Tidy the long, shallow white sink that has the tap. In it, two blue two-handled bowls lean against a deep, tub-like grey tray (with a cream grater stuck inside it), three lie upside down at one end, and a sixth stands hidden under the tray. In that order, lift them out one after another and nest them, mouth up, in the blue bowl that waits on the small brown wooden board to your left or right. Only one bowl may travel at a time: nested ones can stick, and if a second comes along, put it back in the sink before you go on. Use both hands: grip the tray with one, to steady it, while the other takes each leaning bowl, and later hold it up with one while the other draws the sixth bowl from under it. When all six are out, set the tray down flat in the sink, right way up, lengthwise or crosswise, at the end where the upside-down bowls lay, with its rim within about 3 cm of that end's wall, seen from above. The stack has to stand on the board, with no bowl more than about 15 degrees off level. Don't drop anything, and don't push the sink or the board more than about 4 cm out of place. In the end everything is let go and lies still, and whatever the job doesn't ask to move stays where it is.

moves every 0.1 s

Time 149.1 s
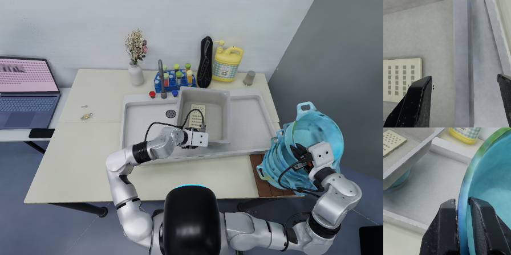C559 R585631313476538589591476535007e586645249 L515670336556576533491546411044e451641300

R511505497499503499494
R511505497498503499494
R511505497498503498494
R511504497499504498494
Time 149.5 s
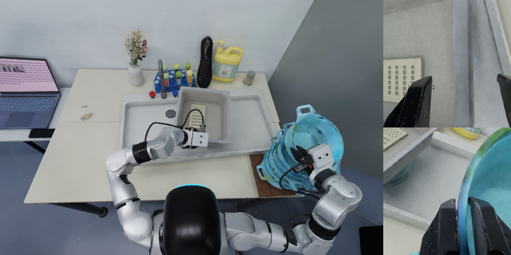C559 R586633311476540588590476536007e586646247 L515670336556576533491546411044e451641300

R511502498499504499494
R508500499499504499494e499496494
R507499500499503498494
R506496500501503499494
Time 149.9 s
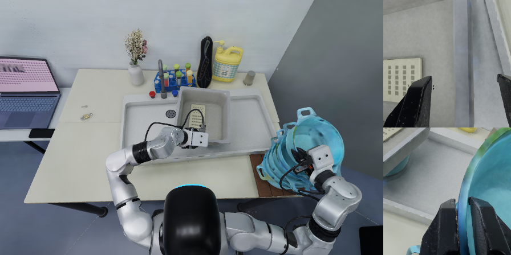C559 R587635311477542588591476535007e586646246 L515670336556576533491546411044e451641300

R505494500502502499494
R506496500501503500494
R505497500
R503498500
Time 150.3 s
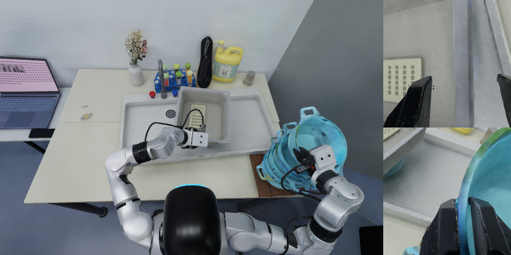C559 R589634311479541589591476533007e586646246 L515670336556576533491546411044e451641300

hold
hold
hold
hold
R500506499496500498494 L505508503
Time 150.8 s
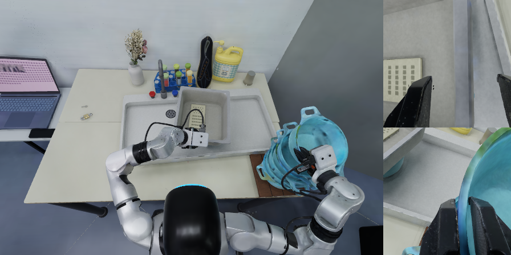C559 R589634311479541589591476533007e586645246 L515670336556576533491546411044e452642300

R500511497492500498494 L510516505
R499518499488500497494 L513523509
R500519501487500496494 L512523511
R500519502488500496494 L511520511502499500500
